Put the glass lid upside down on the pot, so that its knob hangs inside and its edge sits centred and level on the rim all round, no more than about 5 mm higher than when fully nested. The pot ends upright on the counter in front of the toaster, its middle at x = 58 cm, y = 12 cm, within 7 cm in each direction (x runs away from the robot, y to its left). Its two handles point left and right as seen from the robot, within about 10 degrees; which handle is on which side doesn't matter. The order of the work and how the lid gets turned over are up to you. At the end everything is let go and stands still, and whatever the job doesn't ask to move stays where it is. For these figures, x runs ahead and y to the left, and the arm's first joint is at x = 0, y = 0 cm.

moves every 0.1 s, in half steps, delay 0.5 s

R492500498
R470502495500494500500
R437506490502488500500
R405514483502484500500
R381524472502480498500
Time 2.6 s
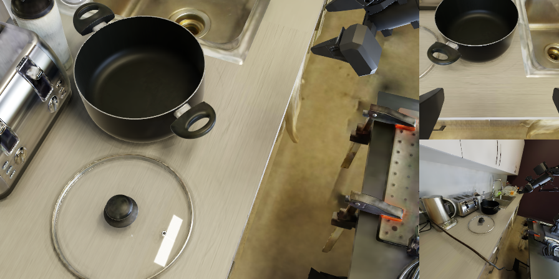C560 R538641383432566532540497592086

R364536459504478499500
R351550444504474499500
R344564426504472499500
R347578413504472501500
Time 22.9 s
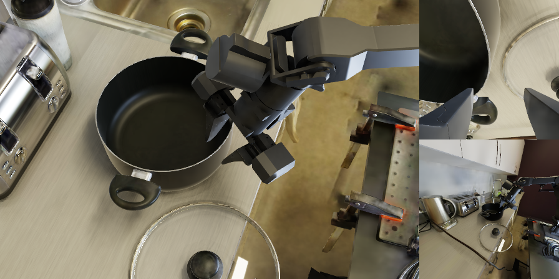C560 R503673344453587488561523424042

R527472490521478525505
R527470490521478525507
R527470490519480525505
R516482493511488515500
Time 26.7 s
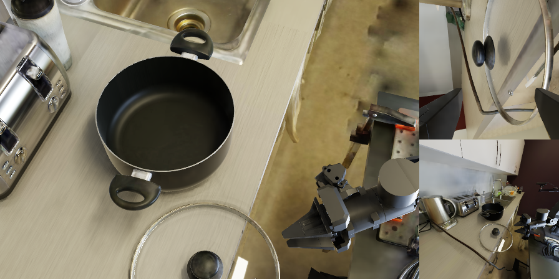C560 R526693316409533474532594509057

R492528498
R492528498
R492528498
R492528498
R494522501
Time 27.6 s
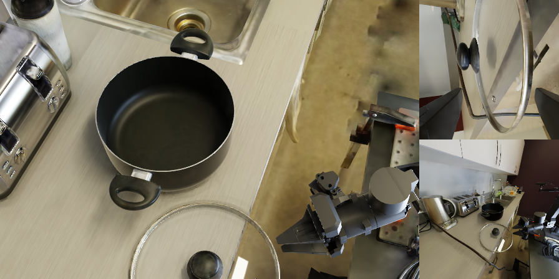C560 R524701316409533475532594509057

R473510494
R473510492
R481508494
R492504498500500500460
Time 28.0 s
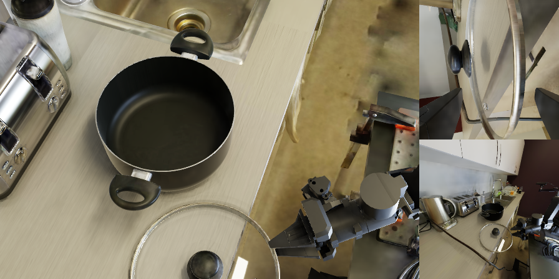C560 R520704315409533475532594509057

R498502500500500500460
R500500500500500500460
R500498500500500500477
R500500500500500500480
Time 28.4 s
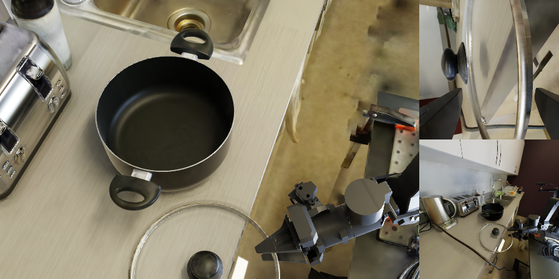C560 R515706314409533475532594509057

R500502500500500500480
R500502500500500500480
R502454500502500492490
R502406500503500486490
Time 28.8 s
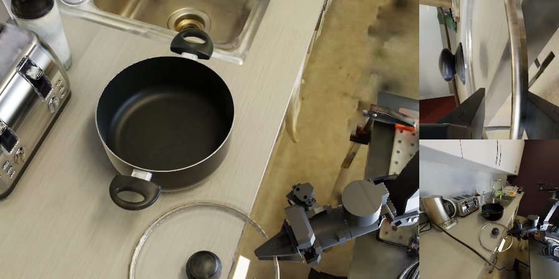C560 R515705314409532475531595509021

R508388500508498475483
R514394501509498467484
R518396500510498465484
R521406498510498463490
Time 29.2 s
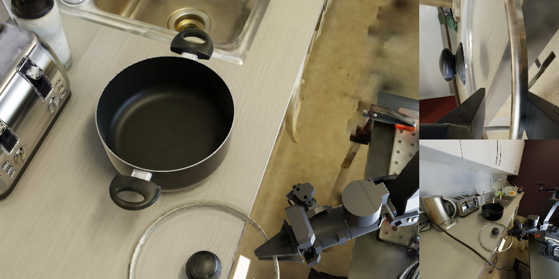C560 R515702314409532475531595509018

R523412499513496462490
R525418499513496462490
R529424500513496462490
R529424498512494464490
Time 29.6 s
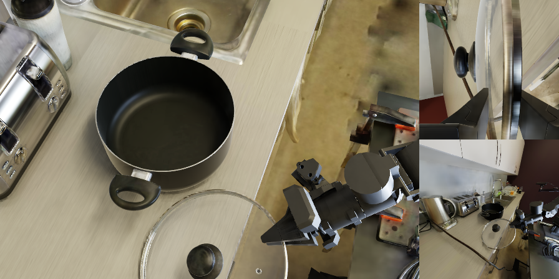C560 R518683314419554477551584516015

R529428498512494464490
R529430498512494464490
R529432498512494464490
R531430499512494466490
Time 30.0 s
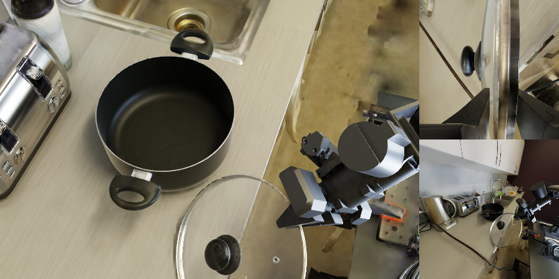C560 R524669314438576481572565524014

R518456500506496481490
R504480499
R496494499
R496494499
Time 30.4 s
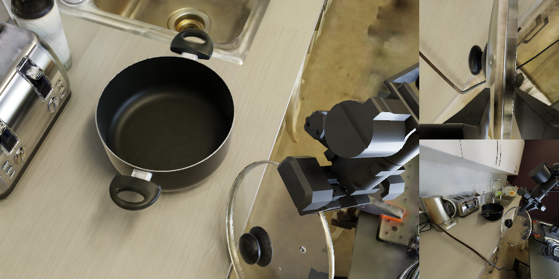C560 R532656315462592487586540532013

R498494500
R498494500
R498496500
hold
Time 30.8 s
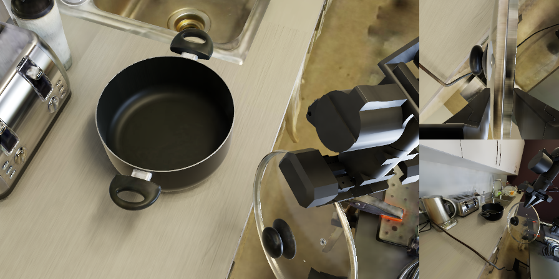C560 R534651314472595489589530535013

hold
hold
R500500500517460508490
R500500500534418514490
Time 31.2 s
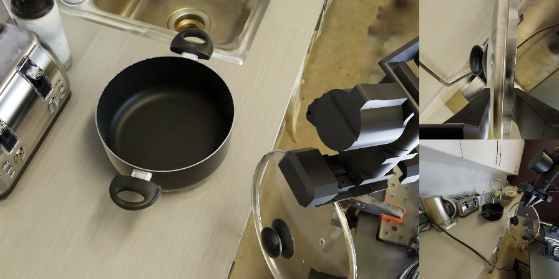C560 R534651314471595489588531535013

R500500500543396518490
R500498500543396518490
R500500500544398516490
R500500500544398516490
R500500500543398518490
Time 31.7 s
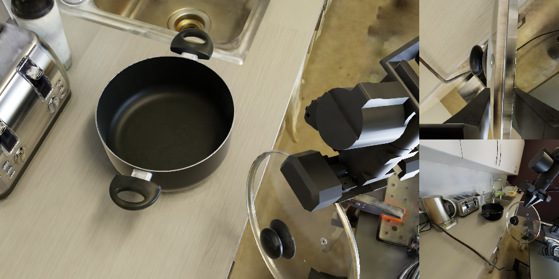C560 R533650314469595490574531560013

R498502500541398517490
R500502500542398515490
R500500500544398516490
R500498498544396516490
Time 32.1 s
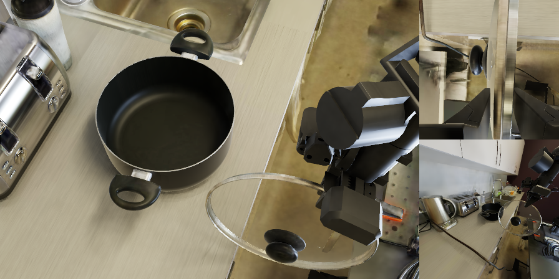C560 R532650314465593491511513599013

R500498500543396518490
R500500500541398517490
R500502500544398516490
R500502500544398516490
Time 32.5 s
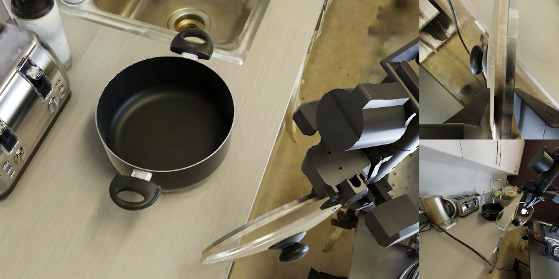C560 R532650312462592489442485580013

R500500500543396518490
R498498500521440523490
R498492498499480531490
R496490499486502534490
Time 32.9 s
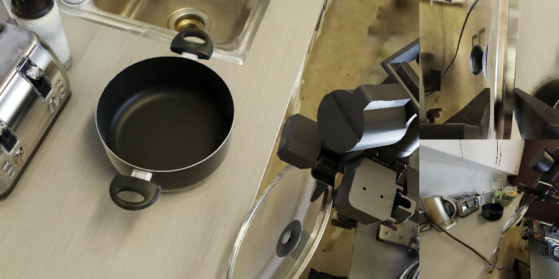C560 R533650311461591485408463515013

R496490499486500534490
R498490500486498534490
R498490500488498534490
R498490500488500534490
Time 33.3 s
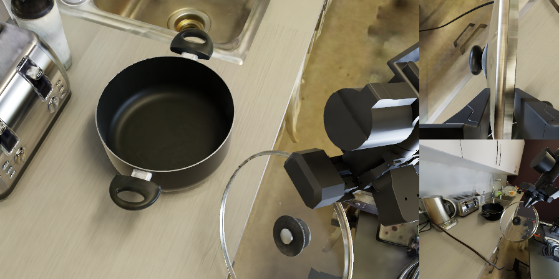C560 R533649310455587480419450468013

R496488499486500534490
R498488498486500534490
R498488498486498534490
R498492498491500521490
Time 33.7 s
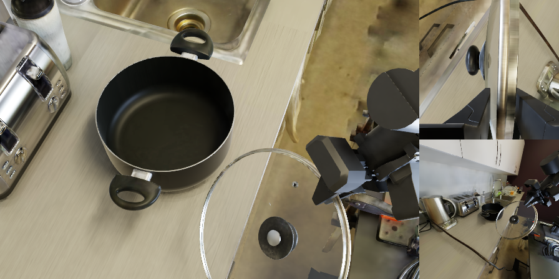C560 R532647310436572472433430473013

R498494500496500507490
R500496500
hold
R500496500
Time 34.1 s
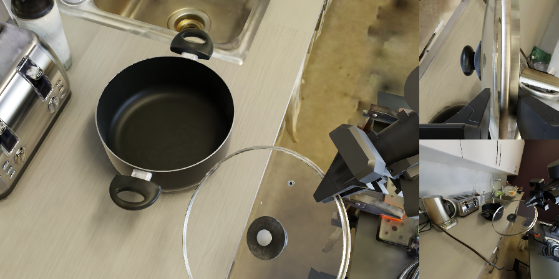C560 R531644309422552466451415480013

R500496500
hold
hold
hold
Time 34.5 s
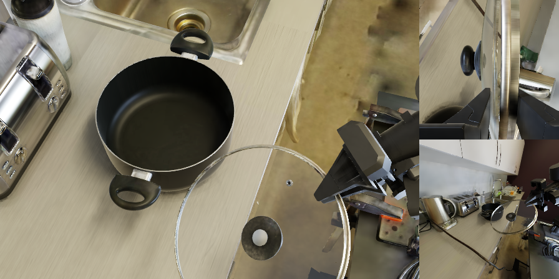C560 R531644310420550466454413481013

R496500501
R485502505499502504490
R471508512499506506490
R458514523498510508490
R447516533497514512490
R439520542495516513490
R435522551495518515490
R436524559496520518490
R440528569498522518490
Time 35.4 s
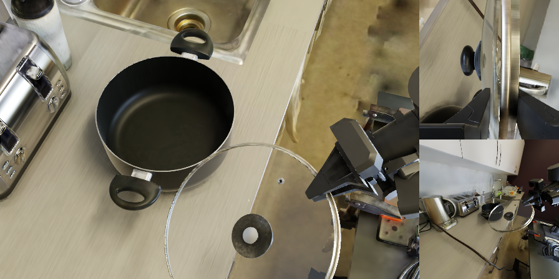C560 R526645312417546468457411484013

R444528576498522520490
R450530585498522520490
R460528589498522520490
R472528590498522520490
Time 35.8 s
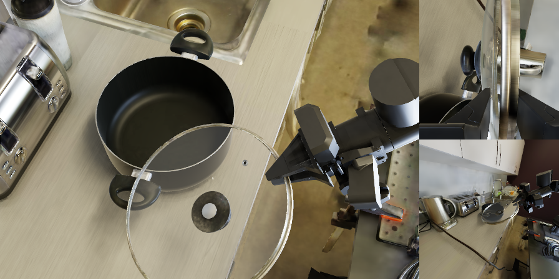C560 R512649322410536477465407492013

R481526586500522520490
R490526584500520518490
R497522577500518516490
R502518572500518516490
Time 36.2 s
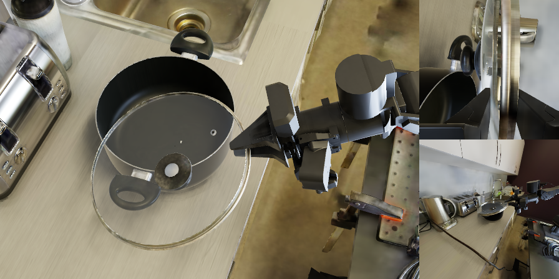C560 R501654339403523492477403498013

R506514563501514515490
R510512549502512511490
R508506537502508509490
R504504519501504504490
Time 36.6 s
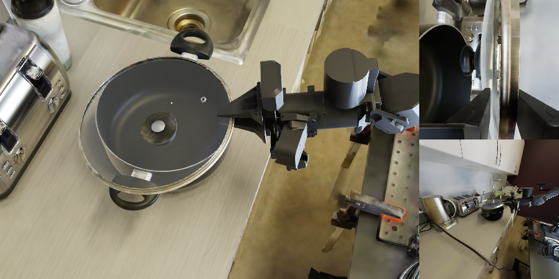C560 R498658357401510506490400500013

R503502507
hold
hold
hold
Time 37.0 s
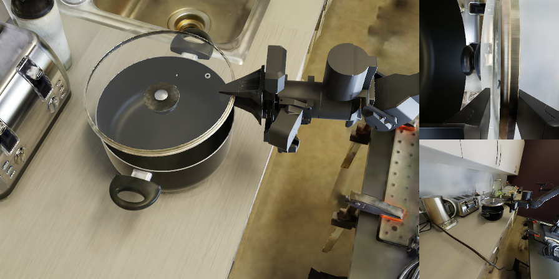C560 R500660367401502514498400500013

hold
hold
hold
R500514502
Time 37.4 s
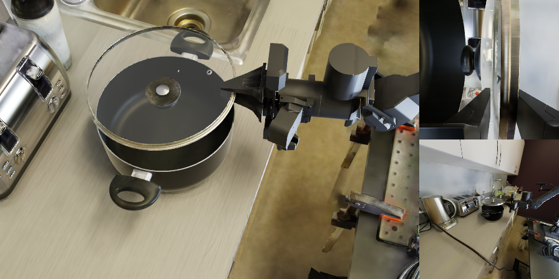C560 R500660368401501514499400500013

R498522502
R500528500498500498490
R500524500
R500524502
R498514500
R500512500
R500512500498500500490
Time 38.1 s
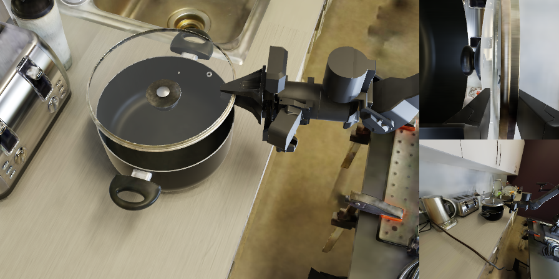C560 R500663368401502515499400500013

R500518502
R498516500
R500514500
R500510500500500498490
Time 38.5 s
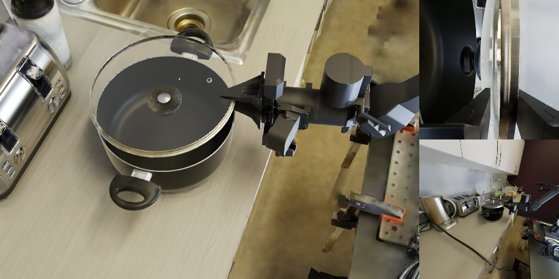C560 R500666368401502514498400500013

R500510500
R500510500
R500512502
R500510502
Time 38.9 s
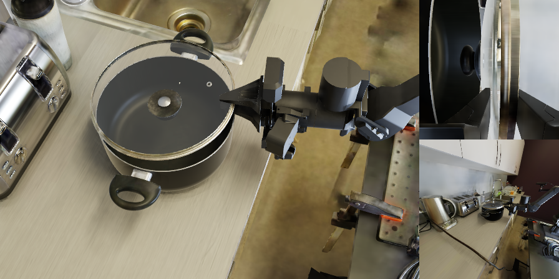C560 R500669368401502514498400501013

R500510500498502498490
R500506500
R500508498
R500508500
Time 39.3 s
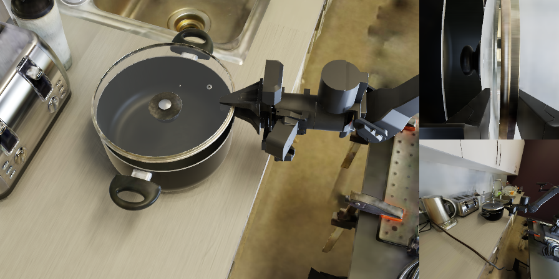C560 R500671368401503514497400501013

R500508500
R500510502
R500508500
R500508500
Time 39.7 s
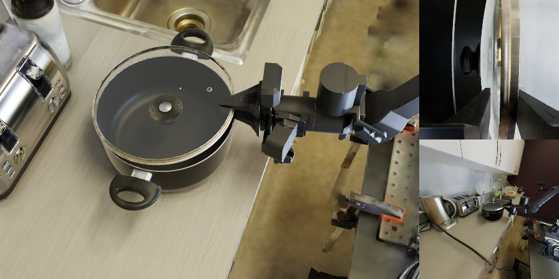C560 R500673368401504515496400502013

R500504500
hold
hold
hold
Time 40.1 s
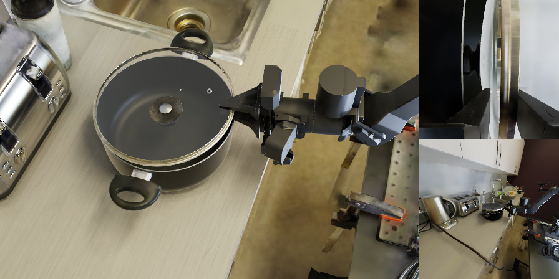C560 R500674368401504515496400502013

R500502500500500500514
hold
R498496502497500493515
R496496501498500483500
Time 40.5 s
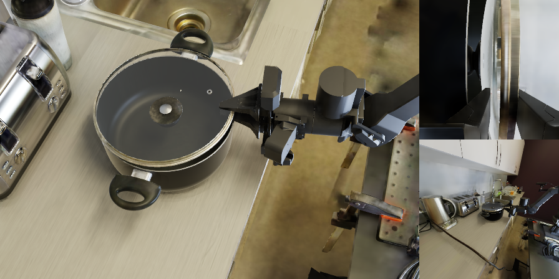C560 R500674368401504515496400501013

R494496501496500472512
R493494503493500466512
R489494502494498464518
R489496502494498464510
R489496502494500464520
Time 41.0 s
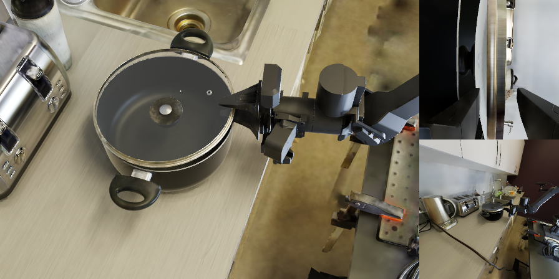C560 R499673368401508515492400503029

R487496501494500464510
R489502502494500464511
R492510500494500464500
R496512501494500464500
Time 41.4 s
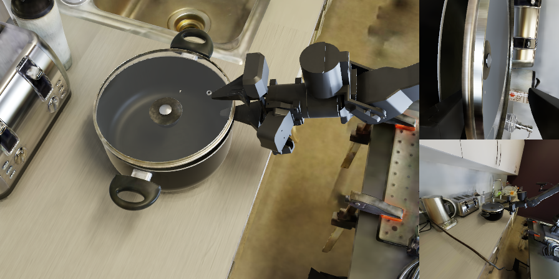C560 R497673369406531514470405506057

R498514502494500462500
R500516502494500462500
R500516500494500464500
R508508500495500476500
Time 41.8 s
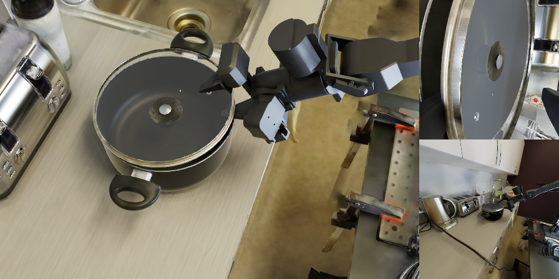C560 R496673369416553512447416510072

R513498497498500491500
R517494498
R517494498
R517494498
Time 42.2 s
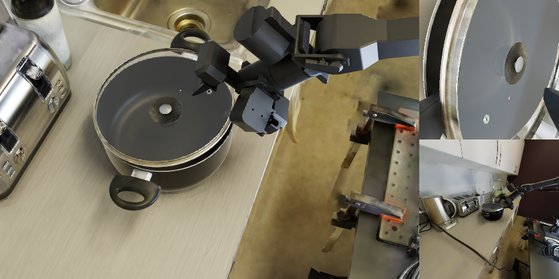C560 R496676369432573509428432513072

R517496498
R517494498
R519494496
R537468492
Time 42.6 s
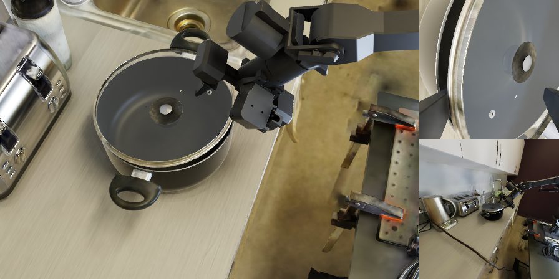C560 R499675369435575509426434514072

R553444491
R557426490
R553422491
R532456495
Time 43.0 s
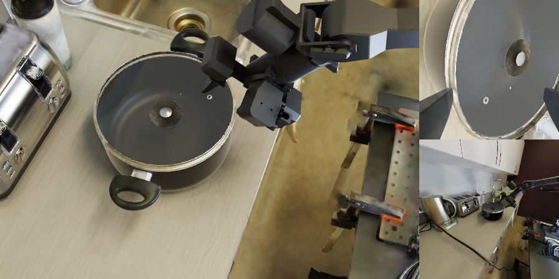C560 R502672368434575509427433514072

R511490496
R500512500
R500510500
R502508500
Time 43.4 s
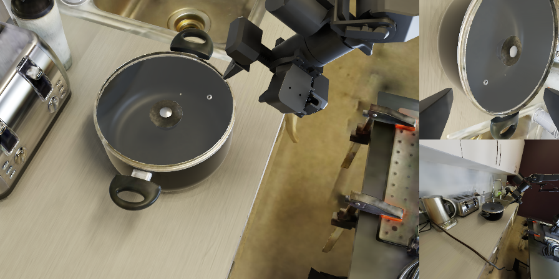C560 R512657366434575509427434514072

R502508500
R500506498
hold
hold
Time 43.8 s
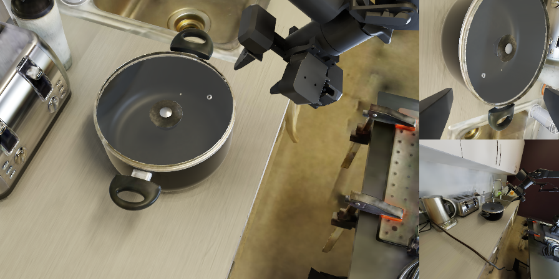C560 R513655366434575509427434514072

hold
hold
hold
hold
hold
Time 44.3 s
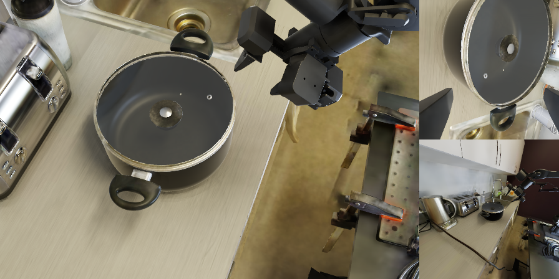C560 R513656366435575509426434514072

hold
hold
hold
hold
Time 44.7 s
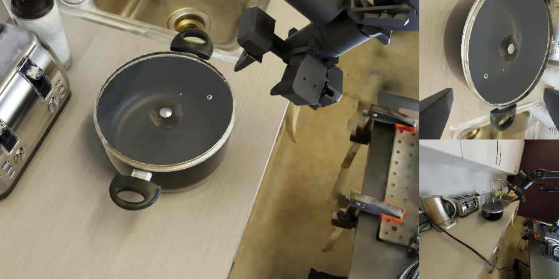C560 R513656366435575509426434514072

hold
hold
hold
hold
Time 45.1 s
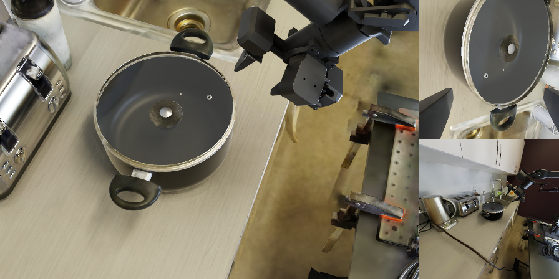C560 R514656366435575509426434514072

done
